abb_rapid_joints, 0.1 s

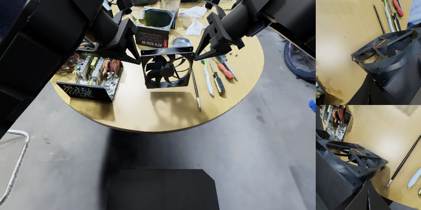R joints -62 38 58 -116 -96 -45 73, 512 -77 151, 6 56 -83, 40 -77 -49, 0. L joints 50 -32 -44 117 79 44 -88, 506 80 144, 5 -57 -82, -40 -77 50, 0. Torso joints 120. Base. Camera 219 25 407, 50 0 -87, 0 -100 0
T_ROB_R: MoveAbsJ [-61.6,38.3,57.7,-115.8,-96.2,-45.1,73.1], vmax, fine, tool0;
T_ROB_R: g_MoveTo 0.0;
T_ROB_L: MoveAbsJ [49.6,-32.1,-43.7,116.6,78.6,44.0,-88.5], vmax, fine, tool0;
T_ROB_L: g_MoveTo 0.0;
Set_torso [120.0];
Set_base [0.0,0.0,0.0];

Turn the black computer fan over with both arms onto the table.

T_ROB_R: MoveAbsJ [-62.0,37.1,57.6,-114.5,-98.1,-45.4,74.7], vmax, fine, tool0;
T_ROB_L: MoveAbsJ [51.1,-31.4,-44.1,114.8,80.8,44.9,-89.3], vmax, fine, tool0;
